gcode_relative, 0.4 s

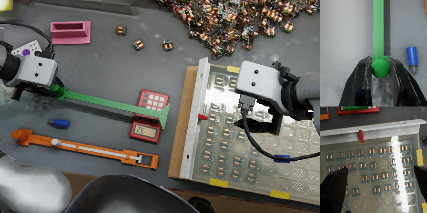R 300 -47 142, -11 48 -87, 98 20 -1, 79. L 170 294 61, 14 -56 -82, -97 -26 1, 18. Camera 100 17 724, 20 11 -97, 47 -88 0

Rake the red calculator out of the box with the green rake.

T1 G91 G1 X0.0 Y0.0 Z0.0 A0.0 B0.0 C0.0 S79.7
T2 G91 G1 X0.2 Y0.5 Z0.1 A0.0 B0.0 C0.0 S0.0
